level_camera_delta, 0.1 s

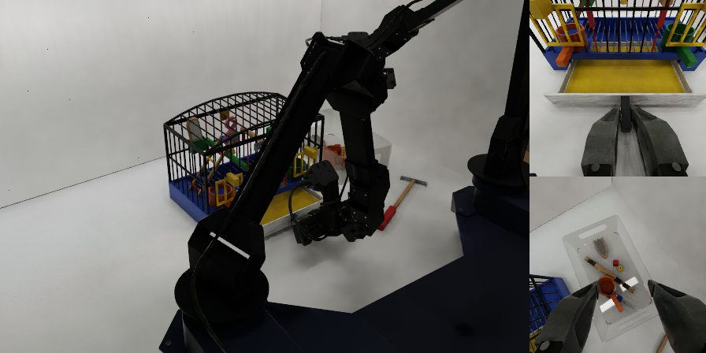R 212 499 1226, -2 80 60, 100 -1 5, 68. L 71 643 928, -52 50 69, 80 0 60, 12. Camera 668, 0 50 87, 100 0 0

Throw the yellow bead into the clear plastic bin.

R500500500500500500501 L479502529499501500488
